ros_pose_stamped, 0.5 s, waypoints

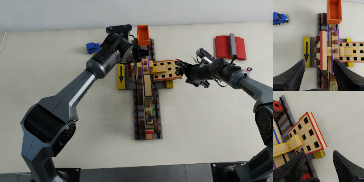R 399 -173 80, 40 34 -85, -40 -77 -50, 58. L 420 57 196, 47 -9 -88, -1 -100 10, 57. Camera -25 34 827, 43 -1 -90, -3 -100 0
right_pose: {position: {x: 0.3993, y: -0.1733, z: 0.0796}, orientation: {x: -0.928, y: 0.251, z: -0.156, w: 0.227}}
right_gripper: {position: 0.0575}
left_pose: {position: {x: 0.4197, y: 0.0566, z: 0.1964}, orientation: {x: 0.969, y: 0.008, z: 0.242, w: 0.049}}
left_gripper: {position: 0.0572}

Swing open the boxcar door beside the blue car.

right_gripper: {position: 0.0583}
left_pose: {position: {x: 0.4227, y: 0.0522, z: 0.1829}, orientation: {x: 0.968, y: 0.002, z: 0.247, w: 0.050}}
left_gripper: {position: 0.0582}
